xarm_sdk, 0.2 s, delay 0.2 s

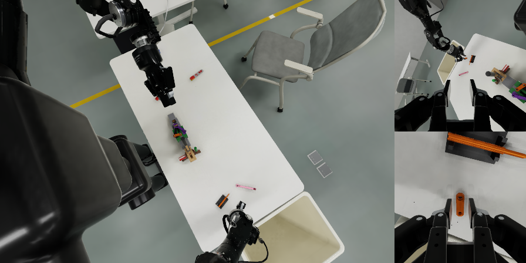R 346 -408 29, 9 -15 -98, 83 56 0, 25. L 294 83 385, -2 -88 -48, -51 42 -75, 34. Camera 280 -142 846, 11 21 -97, 89 -46 0
right.set_servo_cartesian([346.2, -407.8, 29.2, -179.7, 10.0, 124.3])
right.set_gripper_position(245)
left.set_servo_cartesian([294.0, 82.7, 385.3, -122.6, -27.1, -165.2])
left.set_gripper_position(331)

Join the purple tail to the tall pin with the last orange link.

right.set_servo_cartesian([346.6, -409.3, 20.3, -179.8, 10.0, 124.2])
right.set_gripper_position(251)
left.set_servo_cartesian([294.2, 82.7, 385.5, -122.5, -27.2, -165.1])
left.set_gripper_position(333)
